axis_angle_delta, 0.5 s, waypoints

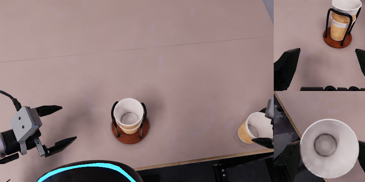R 180 -357 108, 27 46 -84, 85 -52 -1, 70. L 247 105 128, 34 -84 -43, -92 -38 2, 81. Camera 70 -41 678, 39 -6 -92, -14 -99 0

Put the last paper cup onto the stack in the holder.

right position: 4.8 17.0 8.9; rotation: 0.04 0.02 1.00 17.7; gripper: 6.7
left position: 0.0 0.0 0.0; rotation: 0.48 -0.03 -0.88 0.1; gripper: 8.2
